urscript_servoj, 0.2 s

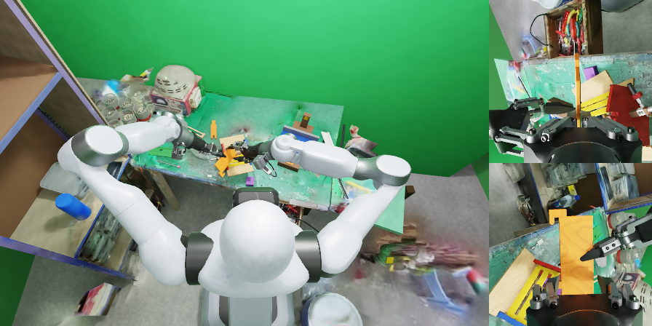R joints 24 45 -64 112 0 -9 -36, 480 66 218, 34 69 -64, 41 50 76, 60. L joints -74 -57 137 -97 39 -32 -36, 462 96 224, 2 -68 -73, 34 69 -64, 6. Camera -128 30 1247, 48 -2 -88, -2 -100 1
servoj([0.4122, 0.7827, -1.1228, 1.9604, 0.0055, -0.1491, -0.6281]) # right
rq_move(85) # right
servoj([-1.2841, -0.9878, 2.3842, -1.7013, 0.6777, -0.5503, -0.6259]) # left
rq_move(239) # left

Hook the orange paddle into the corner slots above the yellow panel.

servoj([0.4299, 0.7384, -1.1146, 1.9952, 0.0192, -0.1393, -0.6452]) # right
rq_move(86) # right
rq_move(255) # left
